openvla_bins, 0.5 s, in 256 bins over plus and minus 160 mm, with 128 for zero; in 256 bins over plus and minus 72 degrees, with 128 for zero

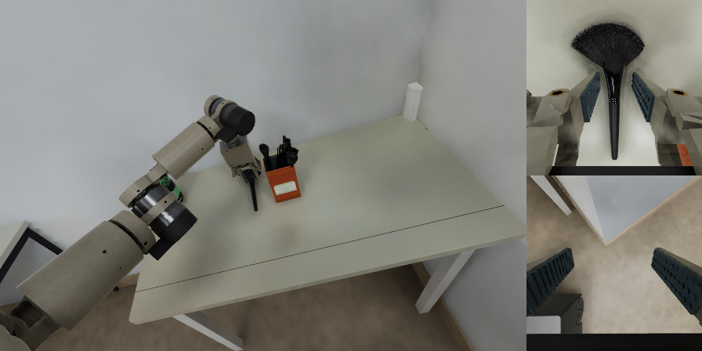R 662 537 433, 44 32 84, 83 20 -52, 76. L -44 5 854, 23 54 81, 96 -27 -9, 35. Base. Head 32 50. Camera 624, -25 -67 -70

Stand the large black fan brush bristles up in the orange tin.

128 128 128 128 128 128 255 130 134 134 128 128 128 117 128 128 128 128 128
